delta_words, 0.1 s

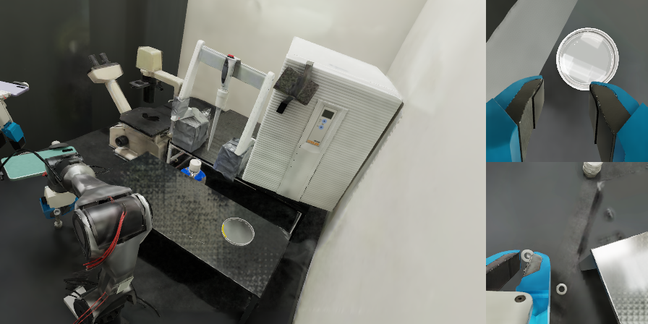R -370 708 587, -33 87 38, 74 -1 67, 16. L -636 685 813, -1 95 30, 100 1 -1, 45. Camera 782, 15 54 83, 96 -27 0

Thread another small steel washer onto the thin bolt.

R left 2 down 4 away 2 close 15 L right 0 tipaway 0 close 1
